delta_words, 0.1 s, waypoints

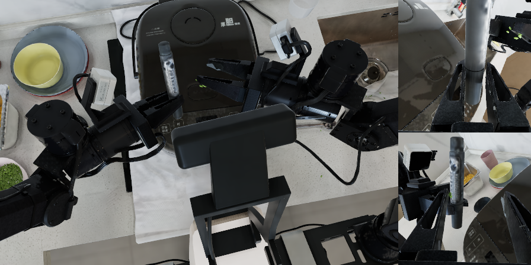R 21 459 215, -95 4 31, 27 58 76, 55. L -43 488 181, 81 11 58, 52 -60 -61, 18. Camera 789, 0 97 24, 100 0 0

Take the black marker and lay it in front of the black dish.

R right 26 up 4 near 5 tipaway 1 open 1 L left 36 down 2 near 10 cw 3 tipleft 5 close 14
